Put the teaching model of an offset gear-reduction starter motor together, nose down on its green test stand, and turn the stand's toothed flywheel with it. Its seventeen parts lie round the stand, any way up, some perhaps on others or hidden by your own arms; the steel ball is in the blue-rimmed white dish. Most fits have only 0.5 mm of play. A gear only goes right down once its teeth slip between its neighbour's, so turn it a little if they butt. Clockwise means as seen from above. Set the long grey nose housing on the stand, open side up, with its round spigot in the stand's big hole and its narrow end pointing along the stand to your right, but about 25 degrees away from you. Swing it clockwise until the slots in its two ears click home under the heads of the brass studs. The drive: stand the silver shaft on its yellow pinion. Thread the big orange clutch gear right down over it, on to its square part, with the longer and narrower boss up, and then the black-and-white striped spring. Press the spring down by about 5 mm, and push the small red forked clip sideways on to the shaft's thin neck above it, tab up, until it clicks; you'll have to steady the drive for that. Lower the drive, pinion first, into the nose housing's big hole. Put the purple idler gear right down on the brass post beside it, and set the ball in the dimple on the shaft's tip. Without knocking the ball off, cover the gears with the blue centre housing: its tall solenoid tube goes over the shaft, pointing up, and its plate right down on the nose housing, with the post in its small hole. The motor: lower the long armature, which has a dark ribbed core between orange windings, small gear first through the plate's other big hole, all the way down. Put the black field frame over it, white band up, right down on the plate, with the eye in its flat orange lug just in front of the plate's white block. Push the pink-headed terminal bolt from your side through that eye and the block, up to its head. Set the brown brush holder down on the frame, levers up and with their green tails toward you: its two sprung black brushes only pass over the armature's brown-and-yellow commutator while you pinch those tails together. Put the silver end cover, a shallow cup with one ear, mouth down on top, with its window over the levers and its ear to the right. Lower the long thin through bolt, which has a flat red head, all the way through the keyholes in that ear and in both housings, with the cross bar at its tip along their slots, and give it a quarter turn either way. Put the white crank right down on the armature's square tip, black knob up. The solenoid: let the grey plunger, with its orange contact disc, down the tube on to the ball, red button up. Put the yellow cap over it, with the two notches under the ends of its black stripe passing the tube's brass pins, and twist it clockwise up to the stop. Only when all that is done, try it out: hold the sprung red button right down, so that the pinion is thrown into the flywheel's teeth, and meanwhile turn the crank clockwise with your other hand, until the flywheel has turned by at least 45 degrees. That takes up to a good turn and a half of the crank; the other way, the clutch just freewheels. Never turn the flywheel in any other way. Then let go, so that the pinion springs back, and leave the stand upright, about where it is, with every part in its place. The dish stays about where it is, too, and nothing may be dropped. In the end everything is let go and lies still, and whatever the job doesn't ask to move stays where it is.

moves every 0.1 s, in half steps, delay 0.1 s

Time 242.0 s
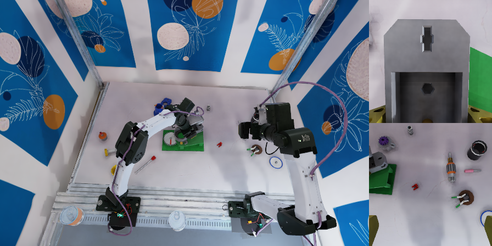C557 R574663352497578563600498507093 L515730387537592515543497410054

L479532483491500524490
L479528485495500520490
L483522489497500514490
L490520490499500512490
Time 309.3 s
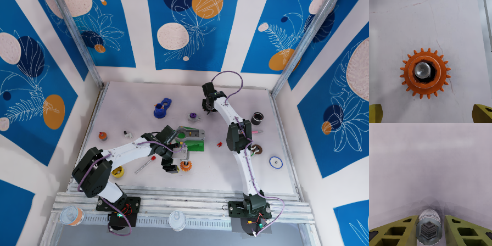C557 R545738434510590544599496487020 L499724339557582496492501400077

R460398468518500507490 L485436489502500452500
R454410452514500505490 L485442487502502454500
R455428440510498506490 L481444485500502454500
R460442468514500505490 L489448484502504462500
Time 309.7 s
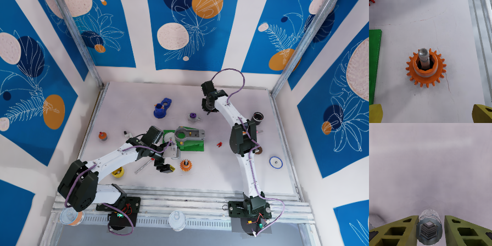C557 R542728426509589544599496487020 L494720338569572499497501400077

R464446466512500505490 L491446484504504462500
R464444462514502505490 L487446485504504460500
R462438448512500505490 L477446483502502458500
R460438466514500507490 L485450485502504464500
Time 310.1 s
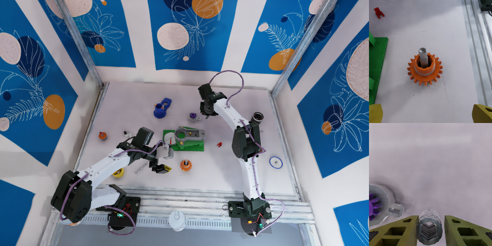C557 R538723414510590542599494488020 L489715337580560502502501400077

R460434466516500507490 L487448483504504462500
R464442456512502505490 L483448481504504460500
R463448440508502504490 L473446479504502458500
R466452458510500506490 L483448483504504464500
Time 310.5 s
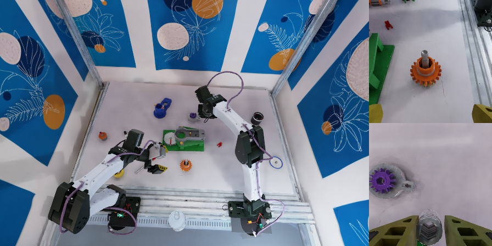C557 R535717407509589545599496489020 L485712336587550505506500400077

R468454451508500506490 L487454483505506468500
R471456445508502504490 L487460485503504472500
R465456432506502504490 L481464487503500472500
R468460449508502504490 L487466487505502478500
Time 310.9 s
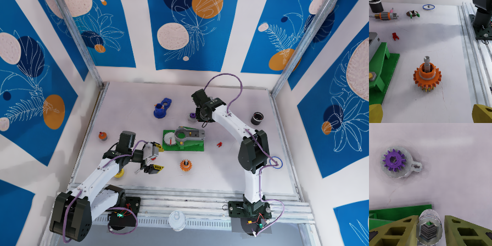C557 R531712397508589546599496490020 L481709336592539508509500400077

R470462447508502504490 L487466487505502478500
R473468443506504504490 L485466487505500476500
R467470427506502502490 L477468487503498476500
R470470447506502504490 L485470487503502480500
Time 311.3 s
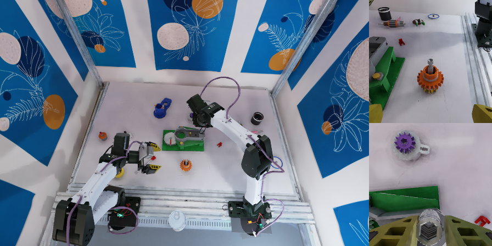C557 R527708387507588547600497491020 L478707336594532513514500401077

R471472445506502504490 L495472488503506484500
R473478441506504504490 L503480484503508488500
R469480425506504504490 L503482486504508490500
R471480445506502504490 L503482488504506492500
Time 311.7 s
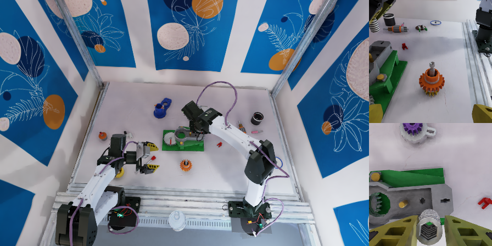C557 R522706377507588547600497492021 L477706336595528514515499401077

R474480447506504506490 L503480488504506492500
R475484443506504504490 L502484490504504494500
R471490425506504502490 L502490494502504494500
R473488441506502504490 L500496498
